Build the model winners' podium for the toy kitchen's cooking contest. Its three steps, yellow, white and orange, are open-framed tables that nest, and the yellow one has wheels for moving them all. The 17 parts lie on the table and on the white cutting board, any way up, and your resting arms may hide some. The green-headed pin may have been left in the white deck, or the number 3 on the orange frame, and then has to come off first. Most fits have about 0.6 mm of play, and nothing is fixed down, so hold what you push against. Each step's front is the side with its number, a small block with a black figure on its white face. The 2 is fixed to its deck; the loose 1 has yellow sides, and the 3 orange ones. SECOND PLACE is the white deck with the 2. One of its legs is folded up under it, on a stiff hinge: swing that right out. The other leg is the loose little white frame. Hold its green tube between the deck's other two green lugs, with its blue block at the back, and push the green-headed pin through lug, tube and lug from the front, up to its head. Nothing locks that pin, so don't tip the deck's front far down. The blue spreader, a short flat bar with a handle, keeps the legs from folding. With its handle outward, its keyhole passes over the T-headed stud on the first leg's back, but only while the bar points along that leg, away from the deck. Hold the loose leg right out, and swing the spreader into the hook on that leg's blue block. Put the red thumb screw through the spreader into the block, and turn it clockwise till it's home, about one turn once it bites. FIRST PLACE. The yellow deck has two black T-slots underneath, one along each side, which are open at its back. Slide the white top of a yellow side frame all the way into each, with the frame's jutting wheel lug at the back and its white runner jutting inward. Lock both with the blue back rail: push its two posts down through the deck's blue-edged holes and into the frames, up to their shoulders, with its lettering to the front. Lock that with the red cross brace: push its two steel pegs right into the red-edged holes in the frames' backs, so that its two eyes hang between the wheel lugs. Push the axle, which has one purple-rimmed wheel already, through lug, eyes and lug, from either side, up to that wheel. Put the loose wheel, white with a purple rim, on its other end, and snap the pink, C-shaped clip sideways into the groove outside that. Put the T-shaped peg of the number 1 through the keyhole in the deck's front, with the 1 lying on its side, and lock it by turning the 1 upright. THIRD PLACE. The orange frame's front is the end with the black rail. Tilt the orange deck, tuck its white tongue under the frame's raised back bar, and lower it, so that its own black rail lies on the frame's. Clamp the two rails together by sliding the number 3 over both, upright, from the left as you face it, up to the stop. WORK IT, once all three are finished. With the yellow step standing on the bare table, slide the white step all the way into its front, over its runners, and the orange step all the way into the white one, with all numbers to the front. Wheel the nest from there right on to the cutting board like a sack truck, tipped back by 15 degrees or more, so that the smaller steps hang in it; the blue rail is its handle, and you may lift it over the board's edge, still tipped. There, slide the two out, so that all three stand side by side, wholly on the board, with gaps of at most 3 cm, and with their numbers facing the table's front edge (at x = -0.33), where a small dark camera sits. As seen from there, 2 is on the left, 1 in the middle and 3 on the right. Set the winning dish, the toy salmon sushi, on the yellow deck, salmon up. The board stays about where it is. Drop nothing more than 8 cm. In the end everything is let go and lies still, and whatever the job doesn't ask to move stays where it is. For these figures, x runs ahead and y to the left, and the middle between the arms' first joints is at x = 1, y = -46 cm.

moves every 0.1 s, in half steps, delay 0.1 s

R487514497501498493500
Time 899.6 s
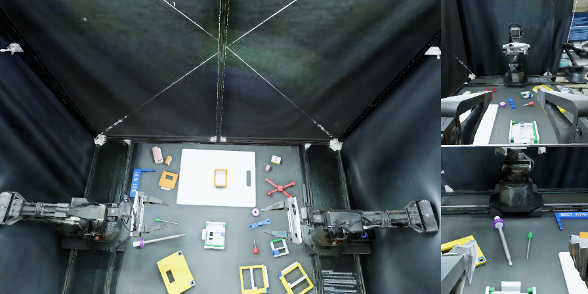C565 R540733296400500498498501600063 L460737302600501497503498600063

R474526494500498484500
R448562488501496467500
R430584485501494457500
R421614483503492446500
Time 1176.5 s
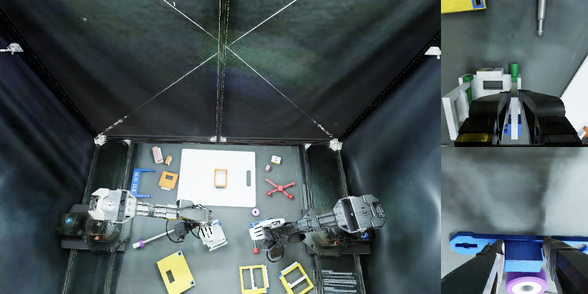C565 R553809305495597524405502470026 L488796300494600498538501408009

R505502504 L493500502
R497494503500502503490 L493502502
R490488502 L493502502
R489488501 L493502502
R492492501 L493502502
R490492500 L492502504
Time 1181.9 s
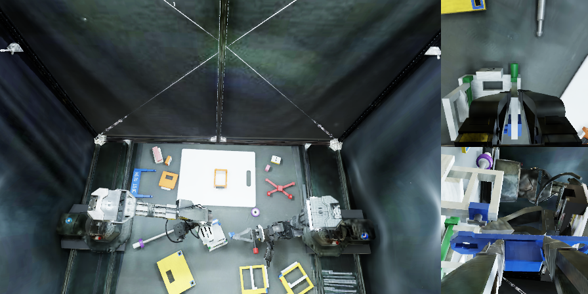C565 R517786288402507480495401489026 L488796300494600498538501408009

R512500502493500502490
R504496501496500502490
R499490502
R500492500
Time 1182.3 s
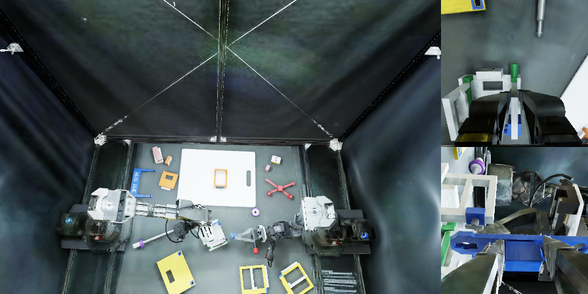C565 R518786287402503478499400493026 L488796300494600498538501408009

R500494503
R502492501
R500492503
R500492503
R500492503
R500492503
R500492503
R503492503
R502492501
R502490501
R502490504
R502492501
R502492501
R500494500
R497496497
R492498494496502502490
R490498490
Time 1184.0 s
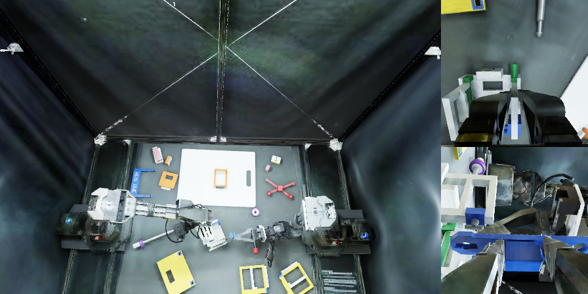C565 R518786288402503479499400493026 L488796300494600498539501408009

R490500487
R493500489
R493498492
R495498493
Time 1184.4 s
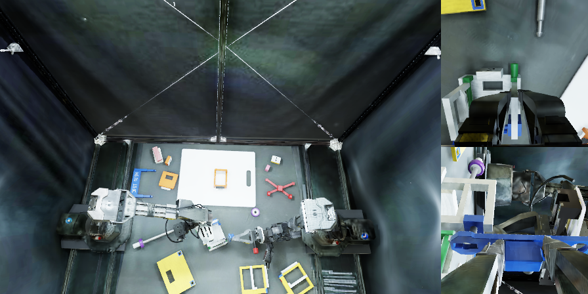C565 R516786286402502480499400494026 L488796300494600498539501408009

R498498493
R499498494
R501496498497500503490
R503490500
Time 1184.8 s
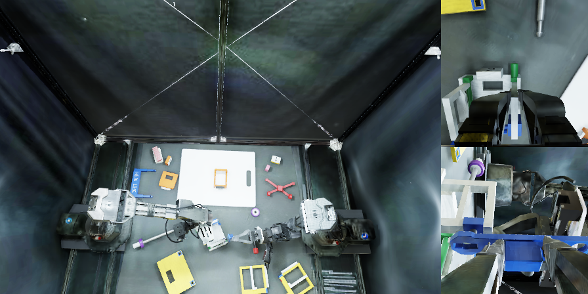C565 R516786286402502480499400494026 L488796300494600498539501408009

R502490501
R503494500
R503492500
R503492500
R502492501
R502492501
R502492501
R502492501
R503492500
R502492501
R502492501
R503494500
R502492501
R502492501
R508492506497502500490
R516492513497504500490
R509488505
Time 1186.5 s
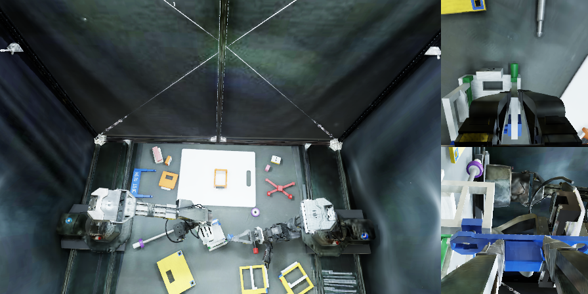C565 R516785286402502479499400494026 L488796300493600498539501408009

R501488496496500502490
R499490492
R499492489
R498492493
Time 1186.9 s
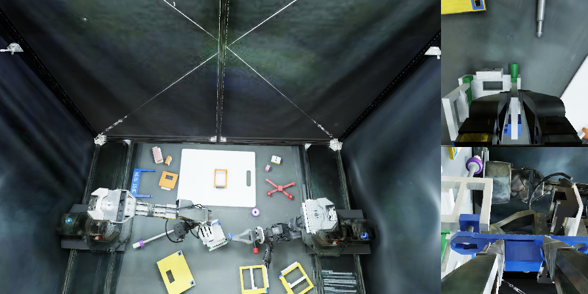C565 R516785286402502480499400494026 L488796300493600498539501408009

R498490496
R501494498
R502500501499500502490
hold
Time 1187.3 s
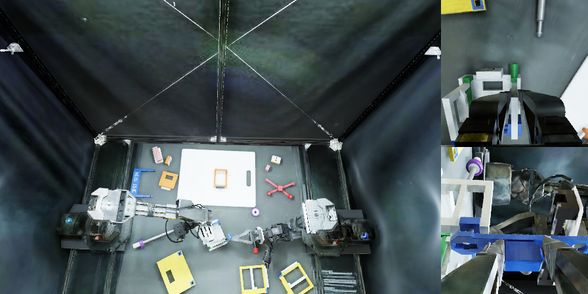C565 R516785286402502480499400494026 L488796300493600498539501408009

hold
hold
R501496498
hold
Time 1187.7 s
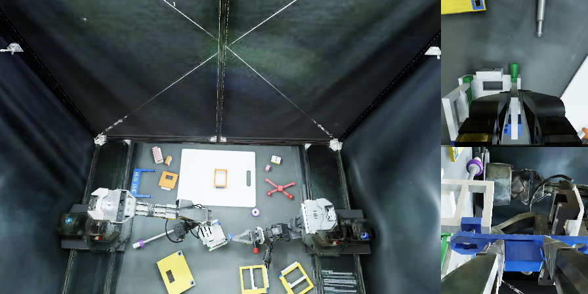C565 R516785286402502480499400494026 L488796300493600498539501408009

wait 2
R497494500
R493490499
R491490495
R488488490
